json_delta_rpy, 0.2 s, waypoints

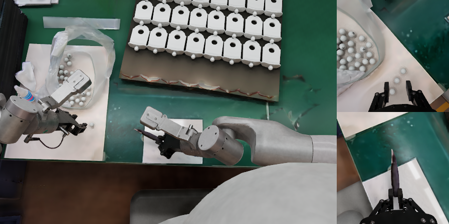R 299 95 49, 24 52 -82, 91 -41 0, 9. L 354 331 64, 26 -23 -94, -65 -76 0, 32. Camera 109 78 905, 31 0 -95, -2 -100 0

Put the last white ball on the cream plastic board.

{"right": {"position": {"x": -9.1, "y": 60.2, "z": 0.0}, "rotation": {"roll": 0.5, "pitch": -0.2, "yaw": 0.6}, "grip": 0.00}, "left": {"position": {"x": 0.8, "y": 50.0, "z": 30.0}, "rotation": {"roll": -0.5, "pitch": -0.8, "yaw": 0.4}, "grip": 0.46}}
